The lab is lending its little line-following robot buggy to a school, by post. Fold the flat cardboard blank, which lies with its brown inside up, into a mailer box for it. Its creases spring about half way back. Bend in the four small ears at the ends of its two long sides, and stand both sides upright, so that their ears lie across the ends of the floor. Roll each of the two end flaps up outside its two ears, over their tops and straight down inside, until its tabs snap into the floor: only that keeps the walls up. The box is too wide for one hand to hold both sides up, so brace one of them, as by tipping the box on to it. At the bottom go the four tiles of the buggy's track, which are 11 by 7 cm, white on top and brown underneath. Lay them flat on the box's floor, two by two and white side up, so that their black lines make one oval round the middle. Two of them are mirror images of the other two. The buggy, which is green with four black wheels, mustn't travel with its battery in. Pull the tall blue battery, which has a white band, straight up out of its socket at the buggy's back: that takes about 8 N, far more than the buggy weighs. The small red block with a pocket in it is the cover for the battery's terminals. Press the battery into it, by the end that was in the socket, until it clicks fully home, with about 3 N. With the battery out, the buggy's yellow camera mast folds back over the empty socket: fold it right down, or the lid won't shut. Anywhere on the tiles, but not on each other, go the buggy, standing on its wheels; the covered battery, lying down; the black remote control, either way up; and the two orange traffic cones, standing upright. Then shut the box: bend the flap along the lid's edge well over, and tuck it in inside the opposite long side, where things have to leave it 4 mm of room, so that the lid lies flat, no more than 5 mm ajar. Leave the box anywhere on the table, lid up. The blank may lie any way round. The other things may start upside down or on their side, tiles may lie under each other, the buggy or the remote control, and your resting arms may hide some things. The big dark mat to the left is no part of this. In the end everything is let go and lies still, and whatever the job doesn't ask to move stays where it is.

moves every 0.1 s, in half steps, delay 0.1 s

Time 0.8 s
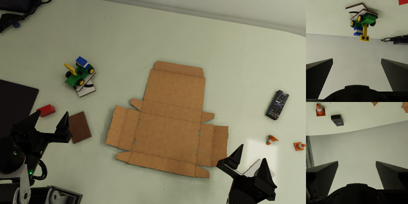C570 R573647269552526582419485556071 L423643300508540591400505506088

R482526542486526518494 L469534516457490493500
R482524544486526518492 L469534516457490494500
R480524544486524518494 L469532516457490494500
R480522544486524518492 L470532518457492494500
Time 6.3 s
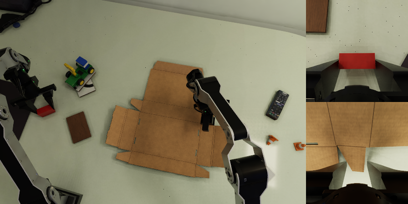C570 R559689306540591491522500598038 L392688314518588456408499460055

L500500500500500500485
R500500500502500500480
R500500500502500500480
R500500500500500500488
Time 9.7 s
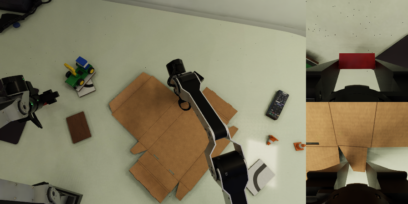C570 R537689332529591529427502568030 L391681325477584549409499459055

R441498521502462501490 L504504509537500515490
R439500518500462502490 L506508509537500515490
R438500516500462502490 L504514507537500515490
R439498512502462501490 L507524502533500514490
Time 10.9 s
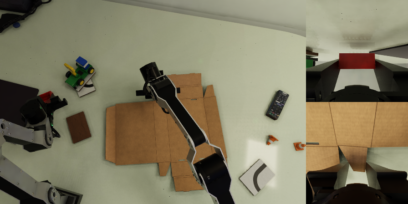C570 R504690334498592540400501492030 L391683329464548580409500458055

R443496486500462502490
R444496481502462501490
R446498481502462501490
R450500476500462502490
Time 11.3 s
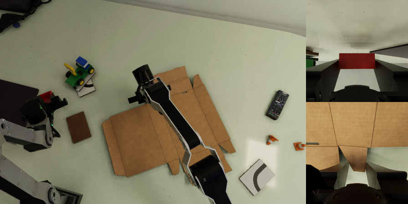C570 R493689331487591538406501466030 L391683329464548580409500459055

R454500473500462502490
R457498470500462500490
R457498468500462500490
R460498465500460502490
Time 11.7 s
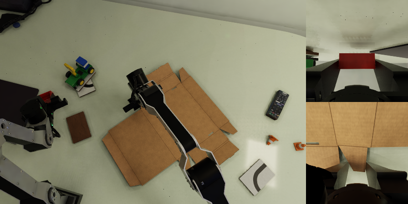C570 R485690326477591533419501442030 L391683329464548580409500459055

R466498463500460502490
R472498462498462500490
R471498460498462500490
R476498461500464500490
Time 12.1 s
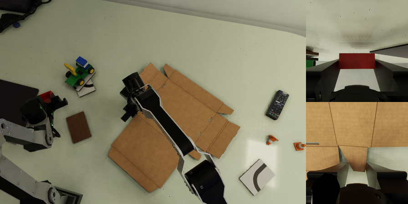C570 R479690320468591526438501422030 L391683329464548580409500459055

R482498463500468502490
R489498472500476502490
R492498477500482500490
R493498479500482500490
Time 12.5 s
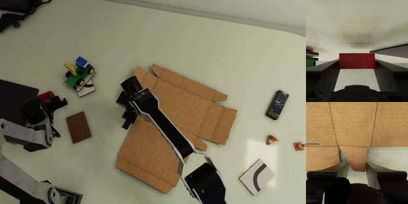C570 R476690313464591519455501411030 L391683329464548580409500459055

R493498479498482500490
R496498483498486500490
R496496485500486502490
R496498483500486502490
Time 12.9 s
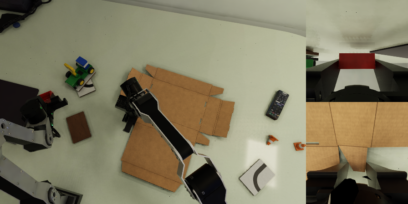C570 R475690310462592515465501406030 L391683329464548580409500459055

R496498483498488500490
R495498489500492500490
R495498495
R495498497
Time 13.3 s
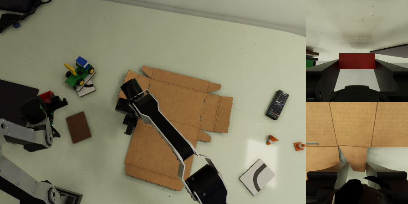C570 R475690308462592512471500404030 L391683329464548580409500459055

R498498499
hold
R498498499
R498498499
R498498499
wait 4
R500500500500500500514 L500514500502500501490
R498498500500500500510 L500528500505500503490
R500500502500500500506 L501536496
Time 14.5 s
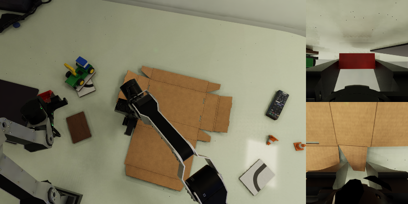C570 R475690308461592512472500404035 L391683330463545581409500459055

L500534494
R515476496 L501518496
R531450492 L499508496
R523452494 L499506496
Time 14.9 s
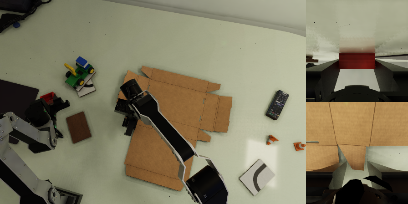C570 R475687307461592511472500404039 L391687330463545582409500459055

R542468495501502504493 L501506496498500499518
R560484483499502504493 L501506496498500499518
R578490476 L499506496498500499514
R579490478500502502492 L500504498
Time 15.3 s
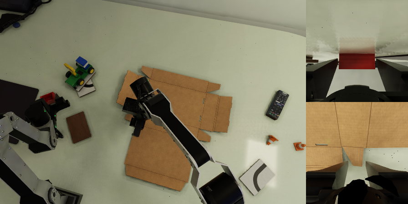C570 R484681305459591512472500404033 L391687330463545582409500459070

R575492477501500504492
R578500474499502504495
R578500474499502504492 L504480499
R578500474499502504492 L508460498
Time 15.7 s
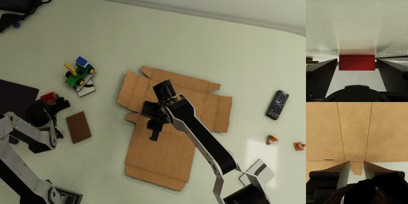C570 R498679301456589513472500404024 L391688329464547581409499459071

R578498476501502504495 L507434502505502503500
R578498476500502502492 L517440504505512505494
R576498474499502502493 L525456500501522506494
R574498475499502504500 L530470496499526504500
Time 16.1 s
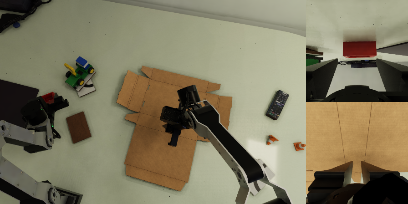C570 R512678296454588514472500404013 L394682329468548582407498464068

R575498477501502504495 L530476494499526504492
R576498476501502504495 L528478495500526506493
R575498477499502504500 L527482493497524505500
R576498476499504504495 L527482493499524504493
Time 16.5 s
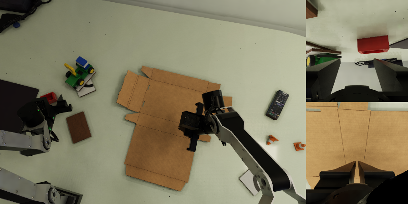C570 R527677292451586515473501404004 L401680328483550585402494484060

R574498475499504504495 L530482494500524506493
R574496475499502504500 L528486495500524506495
R574496475499502504500 L530486494497526505492
R575498477499504504500 L530486494497526505493
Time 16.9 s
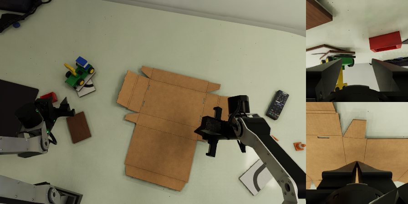C570 R541677288448584515473501404000 L408679326497553585400491502052

R575498477499504504500 L528482495499524504500
R571512478499502504500 L530482496500526506492
R569526478499502504500 L532482496500528506493
R557532479 L529482499501524504500
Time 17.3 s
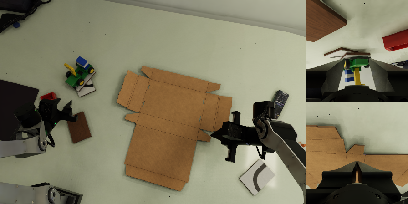C570 R555677285446583517472502404000 L414680323511557581403488522043

R529522484497504503500 L534482497500528506492
R507508494 L542484495498536507493
L548482496498540507489
L547480496498540507493
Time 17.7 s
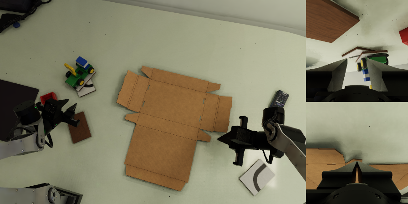C570 R561680282445582517471500404000 L422679321527561574411487543034

L548480496498540507489
L548480496498538507492
L548482496498538507489
L548482496496540507493
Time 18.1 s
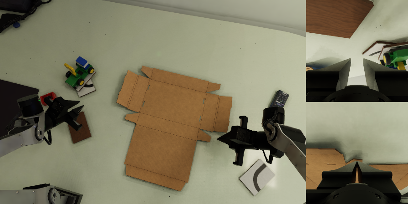C570 R561680282445582517471500404000 L431678318543566561427486567021

L550484495496540507490
L550484495495540505493
L550490493493540506493
L549494491493540506500
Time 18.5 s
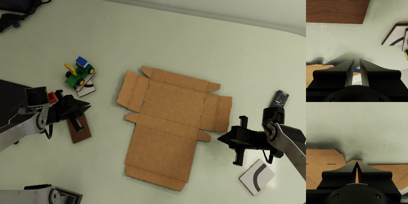C570 R561680282445582517471500404000 L441676316555571545449486585007

L552494493493540506495
L551494491491540506500
L552494493493540506500
L552494493493540506500
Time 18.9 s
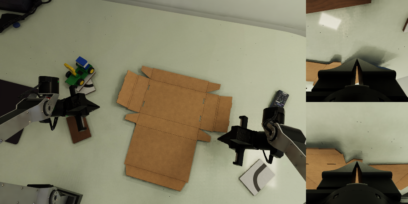C570 R561680282445582517471500404000 L450676313561576524475489596000

L551494491491540506500
L551496491492542508500
L550500493494540508500
L544504495493534506500
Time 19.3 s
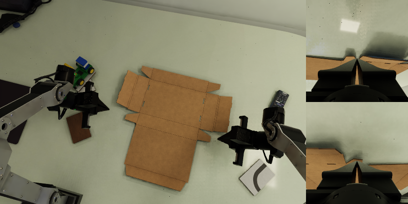C570 R561680282445582517471500404000 L460675311561579503503494600000

L532504496495524505500
L522512496497518505500
L514516498499514502500
L512518499499510502500
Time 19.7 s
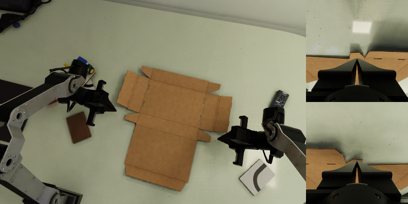C570 R561680282445582517471500404000 L465676309559580491519497598000

L510516498499508502500
L510514498499508502500
L508514498499508502500
L508514498499510502500
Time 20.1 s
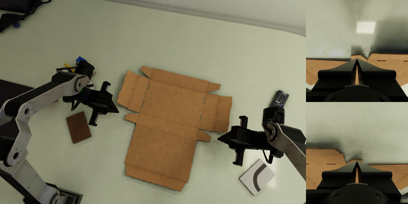C570 R561680282445582517471500404000 L467679309558581487524499597000

L506510499499506502500
L504504501
hold
hold
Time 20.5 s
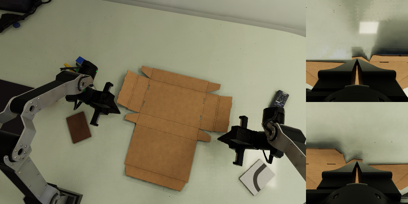C570 R561680282445582517471500404000 L468680309557581484527500596000

hold
hold
R496528501 L506528499
R492556502 L512554497
R471554501 L524552490
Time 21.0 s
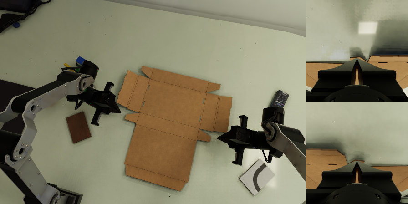C570 R561683283446582519471502404000 L469682309557581485527498596000

R457536501 L536536480
R451508509 L545510482
R452496512 L548496486
R454482512 L548482486
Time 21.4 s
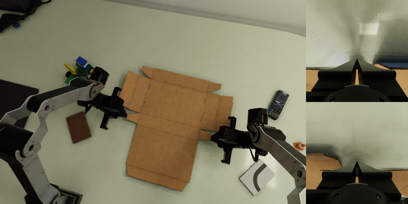C570 R553689284445582517470500405000 L475688307556582484527501596000

R458472513 L546472488
R488466509 L519464503
R516464506 L492458518507502496500
R545472522 L478462543505500497500
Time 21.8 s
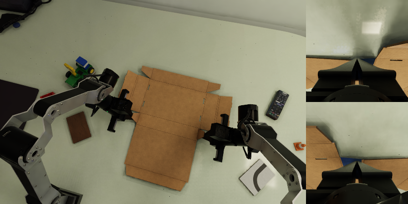C570 R547684285445582516471499404000 L481685304555582482528502596000

R557480539 L475468564
R549488539 L482478560
R537492548 L491490560
R532492560 L500494566
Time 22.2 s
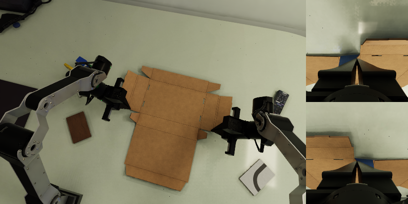C570 R556681291445582517471500404000 L477680313556582484528500596000

R533492574 L506494579
R536492575 L507494583503500497500
R536492575 L507494585505500497500
R536492575 L509496584507498496500
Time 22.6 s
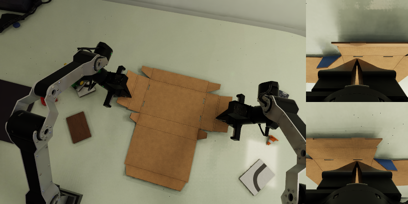C570 R562679304445582516471499404000 L479679327556582484528499596000

R536494575510500499500 L509498582511498493500
R536496577518500497500 L511500582515500492500
R537498573520500497500 L508500580516500492500
R537498573520500497500 L510502580520500489500
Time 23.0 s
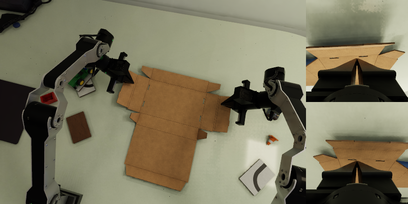C570 R568679318446581522471506404000 L481678342559580490528491596000

R537498573520500497500 L510502580522500488500
R535498574520500497500 L508504580522498490500
R534510568516500498500 L510510580522498490500
R531522564512500499500 L511516582522500488500
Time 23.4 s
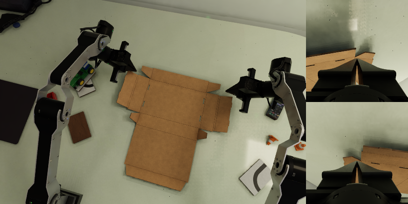C570 R575679331447579532471519406000 L483678356564577501527477594000

R524524545508500500500 L508518562516500490500
R512542522502500500500 L500544533505500497500
R505560503494500500500 L501564512
R496544483486500502500 L497550486489500505500
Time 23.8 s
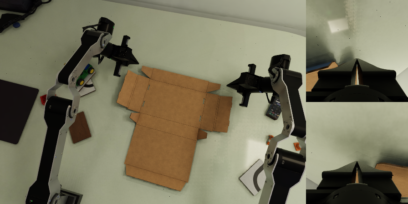C570 R578685338447577534471522407000 L485683365567574507526468591000

R491524463480500501500 L489524464480500509500
R485502450474500503500 L484502453474500513500
R481496443468498504500 L481492451472500513500
R477500436476498502500 L479492443472500513500
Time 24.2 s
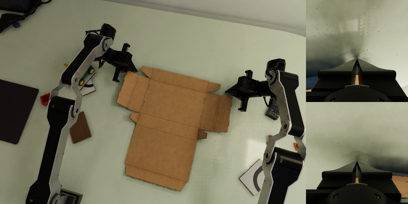C570 R577689331445581523471508405000 L482689358562578496527484595000

R475500436490498501500 L477496436476498512500
R474500430 L476496432485498508500
R477502436 L478490439493500504500
R480504445 L483490449
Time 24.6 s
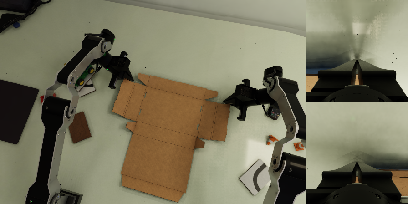C570 R573689320445581518471501404000 L479689347557581485527499596000

R487504466 L488490470
R489500474 L490490476
R490500476 L491490480
R490500476 L488490478
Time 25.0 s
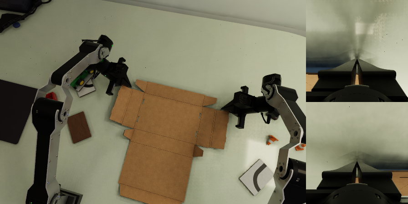C570 R571689314444581517471500404000 L477689340556581483527501596000

R491500480 L489490482
R492500484 L492490485
R494500483 L493490487
R494500483 L493490489
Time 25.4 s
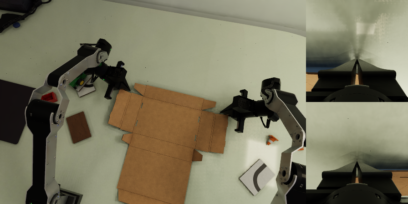C570 R569690310444581517472500404000 L476689336556581483527501596000

R494500483 L493490489
R495500489 L494490493
R497498495 L496490499
L497490503
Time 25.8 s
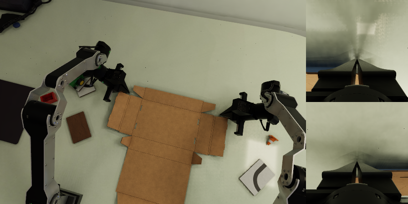C570 R569690308444581516472500404000 L475689334556581483527502596000

L497490505
L497490505
L498490507
L500492506
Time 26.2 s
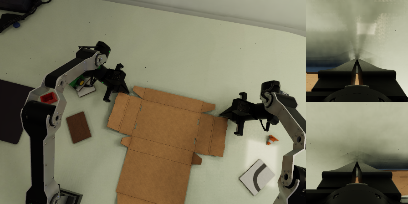C570 R569689308444581516472500404000 L475689333556581483527501596000

L499494504
L499496502
hold
hold
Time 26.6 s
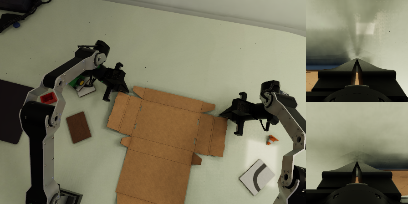C570 R568689308444582516472500404000 L475688334556581484527500596000

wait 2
R491498523500498498500 L516500514500498500500
R482494544 L532500529
R465492550 L548502519
R460496539 L556512494
